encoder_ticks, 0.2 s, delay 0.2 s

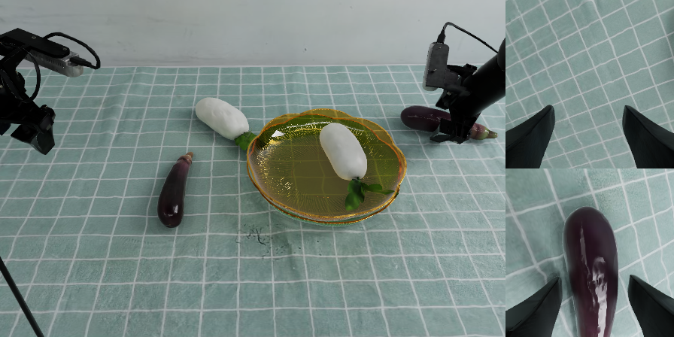R joints -3 147 -129 13 50 -83, 607 -295 26, 44 14 -89, 87 -30 39, 64. L joints 10 111 -94 -2 62 35, 441 363 141, 25 4 -97, -40 -91 -14, 67. Camera 1 46 521, 70 0 -71, 0 -100 -1
2011,3726,581,2197,2612,1099,64,2165,3308,977,2022,2751,2450,67

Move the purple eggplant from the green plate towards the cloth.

2015,3699,651,2203,2559,1090,12,2165,3308,977,2022,2751,2450,67
